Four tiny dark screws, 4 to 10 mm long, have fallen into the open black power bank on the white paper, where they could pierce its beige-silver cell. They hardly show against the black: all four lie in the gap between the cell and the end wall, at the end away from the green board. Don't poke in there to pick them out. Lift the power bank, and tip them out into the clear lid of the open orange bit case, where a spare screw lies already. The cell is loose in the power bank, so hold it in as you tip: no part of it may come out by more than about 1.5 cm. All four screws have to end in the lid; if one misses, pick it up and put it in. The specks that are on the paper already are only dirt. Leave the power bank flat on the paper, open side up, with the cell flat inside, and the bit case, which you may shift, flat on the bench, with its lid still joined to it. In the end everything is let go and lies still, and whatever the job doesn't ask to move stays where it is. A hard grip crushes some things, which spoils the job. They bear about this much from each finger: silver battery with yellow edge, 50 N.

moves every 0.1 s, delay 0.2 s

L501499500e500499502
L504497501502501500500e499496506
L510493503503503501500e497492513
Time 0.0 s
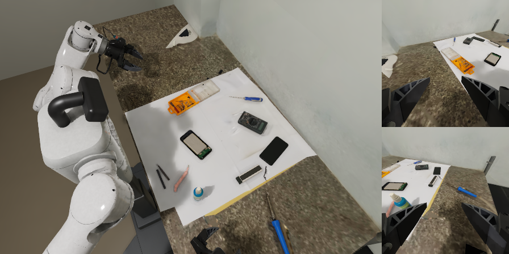C560 R528687259557559557571499430080e413653217 L441686448581559503505499400080e351686389

L515491502504505502500e496487521
L520488502506507502500e496482526
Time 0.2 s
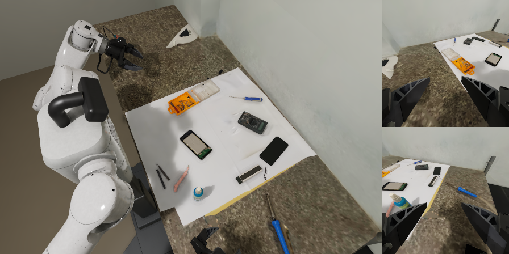C560 R528687259557559557571499430080e413653217 L443685449581559503503501400080e350685391

L525487501507508502500e496478530
L531486499507510502500e498474535
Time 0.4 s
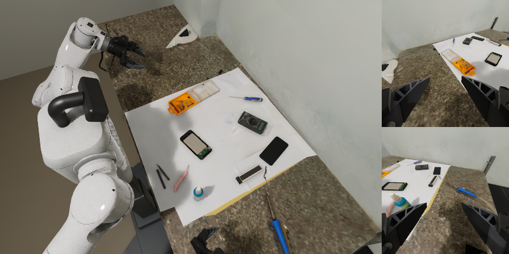C560 R528687259557559557571499430080e413653217 L447682449580559502499505400080e350682396

L536486495507511503500e501469539
L540487491507512503500e505465542
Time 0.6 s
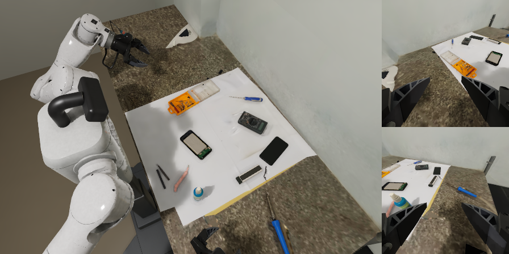C560 R528687259557559557571499430080e413653217 L453679449580560500493510401080e349677403

L544489485506513504500e510462543
L548493480505513504500e517460544
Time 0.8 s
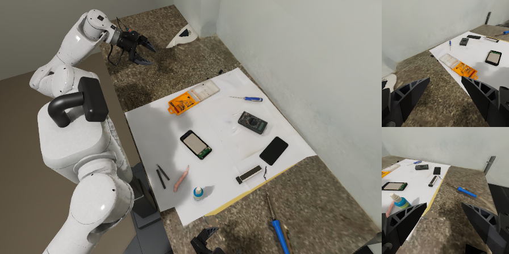C560 R528687259557559557571499430080e413653217 L461675448579561497485515402080e350670411

L551497473505513504500e523458543
L551502466504514505500e529457541
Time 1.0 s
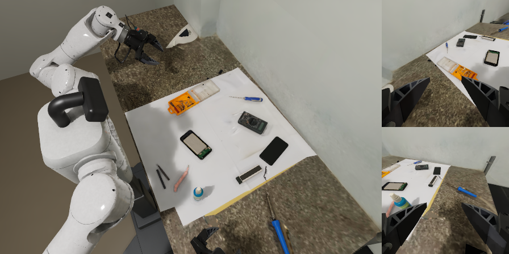C560 R528687259557559557571499430080e413653217 L470673445578563493476518405080e353663419

L550508459503514506500e537457540
L548514454502513507500e544458536
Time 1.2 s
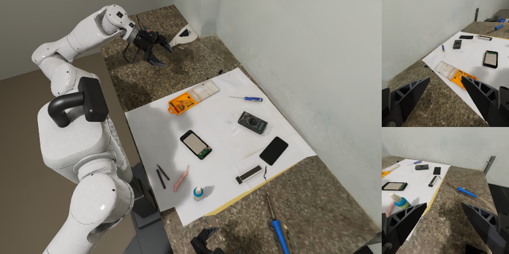C560 R528687259557559557571499430080e413653217 L481673438575565488467520408080e359654428

L545520449501513508500e550460531
L541526445501513509500e556463526
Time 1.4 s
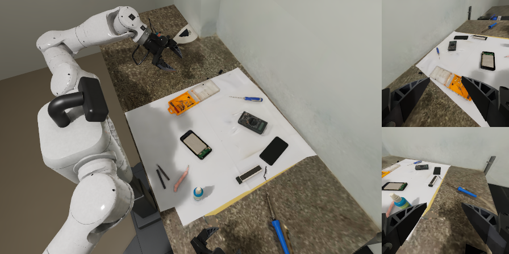C560 R528687259557559557571499430080e413653217 L491674430572567482459520411080e367646435

L535532441500512510500e560468521
L529536439500510510500e562472514
